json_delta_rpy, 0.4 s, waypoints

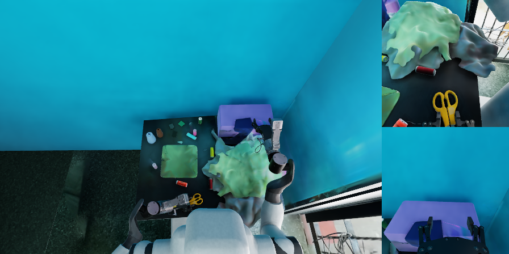R 556 -314 262, 96 -1 -27, -1 -100 1, 71. L 209 72 24, 17 -75 -64, -97 -23 0, 31. Camera 75 50 1198, 45 0 -90, -4 -100 -2

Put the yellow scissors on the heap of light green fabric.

{"right": {"position": {"x": -15.5, "y": -83.7, "z": 18.2}, "rotation": {"roll": 0.1, "pitch": -0.3, "yaw": -8.7}}, "left": {"position": {"x": 42.0, "y": -48.1, "z": 70.2}, "rotation": {"roll": -0.5, "pitch": -0.4, "yaw": -0.2}, "grip": 0.11}}
